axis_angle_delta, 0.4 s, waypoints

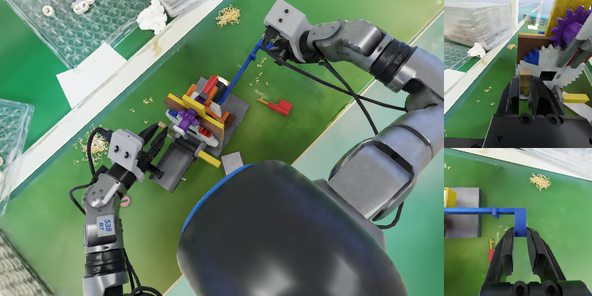R 256 -293 113, 57 13 -81, 23 -97 1, 16. L 287 -11 128, 22 -93 -29, -97 -25 6, 14. Camera 91 14 765, 14 -13 -98, -69 -72 0

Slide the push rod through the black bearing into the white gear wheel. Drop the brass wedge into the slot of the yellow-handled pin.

right position: 0.0 0.0 0.0; gripper: 0.0
left position: -0.1 -0.1 -0.3; rotation: -0.83 -0.48 -0.29 1.0; gripper: 0.0
